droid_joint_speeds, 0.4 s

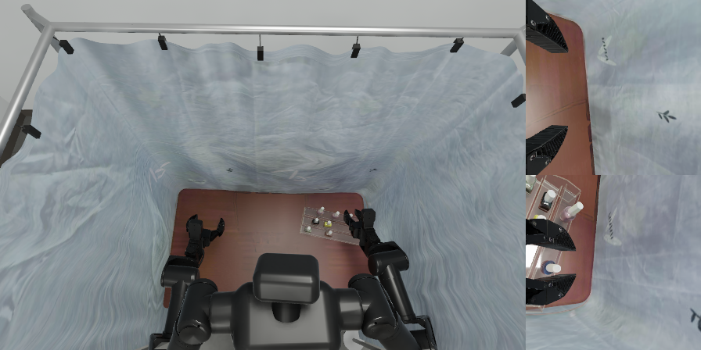R joints 32 -33 -14 -125 -40 41 -8, 387 -364 187, 75 3 -67, 5 -100 1, 36. L joints 36 23 13 -135 24 39 -3, 377 288 226, 81 -15 -56, -18 -98 1, 105. Camera 28 54 1486, 40 -1 -92, -3 -100 0

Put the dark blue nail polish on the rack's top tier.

[0.06, 0.07, 0.22, -0.31, 0.09, 0.02, -0.18, 0.65, 0.00, 0.00, 0.00, 0.00, 0.00, 0.00, 0.00, 0.00]
